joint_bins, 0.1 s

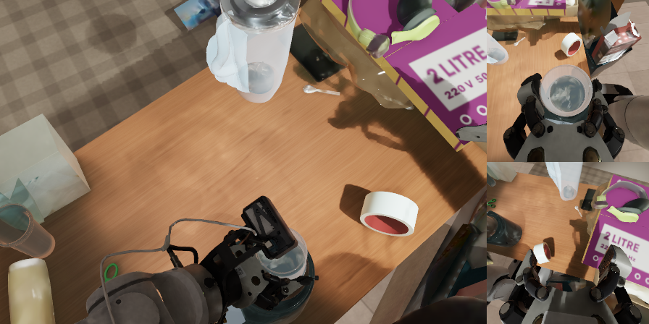R joints -15 34 34 -117 21 -25 45, 355 -444 257, 73 33 -60, 40 -92 -2, 120. L joints 147 52 -156 -121 -8 -12 -11, 314 -89 202, 3 -86 -50, -100 -4 0, 82. Camera 205 45 847, 37 -21 -90, -50 -87 0

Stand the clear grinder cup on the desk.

128 128 128 128 128 128 128 255 126 127 126 128 124 127 126 86
